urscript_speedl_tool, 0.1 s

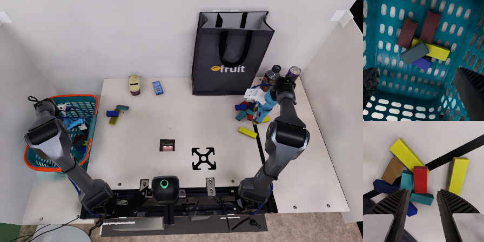R 360 856 521, -9 99 10, -45 5 -89, 44. L -507 953 456, 1 100 0, 96 -1 28, 96. Camera 931, 1 87 49, 100 -2 0

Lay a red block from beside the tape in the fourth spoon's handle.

speedl(in_tool([0.000, 0.000, 0.000, 0.00, 0.00, 0.00]), a=5) # right
rq_move(140) # right
speedl(in_tool([0.000, 0.000, 0.000, 0.00, 0.00, 0.00]), a=5) # left
rq_move(0) # left
